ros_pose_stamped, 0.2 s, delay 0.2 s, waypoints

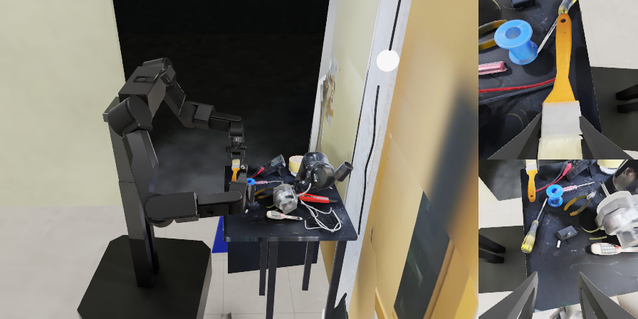R 419 -217 171, 3 71 -70, 100 -6 -1, 43. L 347 150 44, 7 -71 -70, -100 -9 -1, 36. Camera 551 -1548 1251, -9 82 -56, 99 11 0
right_pose: {position: {x: 0.4192, y: -0.2175, z: 0.1711}, orientation: {x: -0.672, y: -0.631, z: -0.277, w: 0.270}}
right_gripper: {position: 0.0425}
left_pose: {position: {x: 0.3471, y: 0.1496, z: 0.0438}, orientation: {x: 0.679, y: -0.623, z: 0.289, w: 0.259}}
left_gripper: {position: 0.0356}

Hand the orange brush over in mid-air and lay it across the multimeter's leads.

right_pose: {position: {x: 0.4239, y: -0.2230, z: 0.1771}, orientation: {x: -0.676, y: -0.634, z: -0.274, w: 0.257}}
right_gripper: {position: 0.0445}
left_pose: {position: {x: 0.3446, y: 0.1534, z: 0.0198}, orientation: {x: 0.686, y: -0.619, z: 0.282, w: 0.258}}
left_gripper: {position: 0.0204}
